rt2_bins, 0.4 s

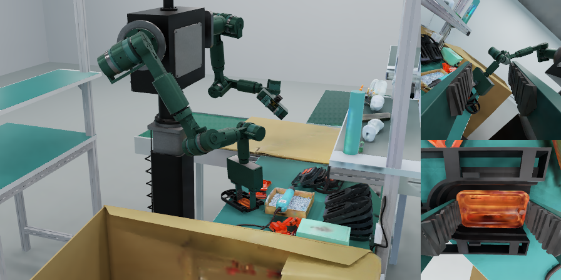R 332 -88 24, 5 8 -100, 87 -50 0, 68. L 325 251 297, 24 -96 12, -76 -11 64, 39. Base. Camera 854 -1714 891, -36 87 -34, 93 38 0

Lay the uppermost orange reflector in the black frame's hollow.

0 128 128 128 128 128 128 0 128 128 128 128 128 128 131 128 128 128
